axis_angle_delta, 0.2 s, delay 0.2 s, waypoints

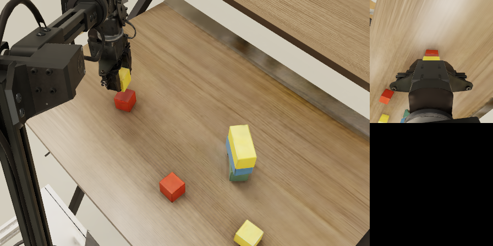R 282 232 75, -2 -1 -100, 88 47 -2, 31. Camera 24 -187 592, 42 42 -81, 71 -71 0

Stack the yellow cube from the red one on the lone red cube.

position: 0.0 -0.2 0.2; rotation: 0.07 -0.99 0.08 0.8; gripper: 1.0
